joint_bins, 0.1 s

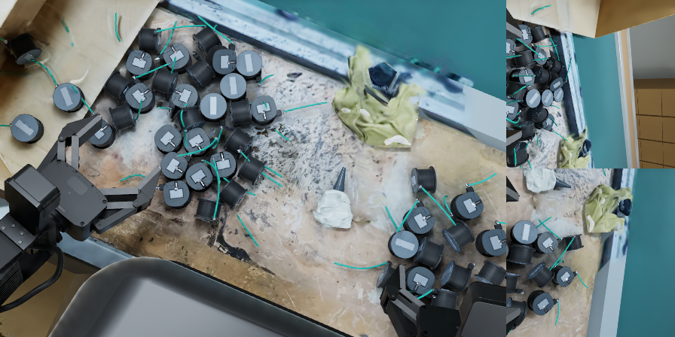R joints 52 -14 6 -143 -6 43 -4, 243 -183 105, 70 14 -70, 21 -98 1, 97. L joints 58 20 -2 -118 7 -13 -2, 238 216 116, 90 -27 -34, -29 -96 -2, 87. Camera 160 22 898, 14 6 -99, 40 -92 0

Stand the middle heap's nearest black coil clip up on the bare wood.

111 131 144 130 131 152 124 203 129 136 127 129 127 130 119 155
